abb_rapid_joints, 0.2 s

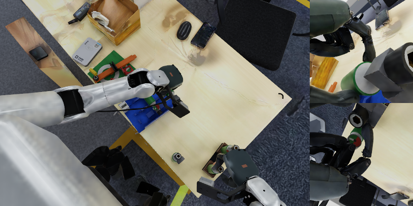R joints -40 -44 62 -100 31 30 -14, 330 -208 139, -10 6 -99, 52 85 0, 19, tips 23 112 126, 3 136 137, -23 94 76, -48 99 82, -69 120 74. L joints -32 2 -32 -72 -61 -48 21, 438 110 112, -9 11 -99, -96 24 12, 33, tips 20 -63 79, 9 -139 139, -18 -102 65, -33 -120 76, -54 -128 64. Camera 180 -41 901, 23 20 -95, 66 -75 0
T_ROB_R: MoveAbsJ [-39.9,-44.3,62.2,-100.5,30.8,30.0,-13.7], vmax, fine, tool0;
T_ROB_R: g_MoveTo 18.8;
T_ROB_R: Set_thumb [22.7,111.8,125.9];
T_ROB_R: Set_index [2.8,136.0,136.8];
T_ROB_R: Set_middle [-22.6,94.1,76.0];
T_ROB_R: Set_ring [-47.5,98.8,82.4];
T_ROB_R: Set_little [-69.0,120.5,74.2];
T_ROB_L: MoveAbsJ [-31.7,1.8,-32.4,-72.4,-61.1,-47.9,20.7], vmax, fine, tool0;
T_ROB_L: g_MoveTo 32.7;
T_ROB_L: Set_thumb [19.5,-62.8,79.0];
T_ROB_L: Set_index [9.4,-139.3,139.0];
T_ROB_L: Set_middle [-17.9,-101.5,65.4];
T_ROB_L: Set_ring [-32.9,-120.0,75.8];
T_ROB_L: Set_little [-54.1,-128.1,63.9];

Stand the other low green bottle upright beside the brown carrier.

T_ROB_R: g_MoveTo 0.0;
T_ROB_R: Set_thumb [22.7,111.6,126.0];
T_ROB_R: Set_index [2.8,135.9,136.7];
T_ROB_L: MoveAbsJ [-31.2,1.4,-24.7,-75.7,-52.5,-51.9,16.4], vmax, fine, tool0;
T_ROB_L: g_MoveTo 0.0;
T_ROB_L: Set_index [9.4,-139.0,139.0];
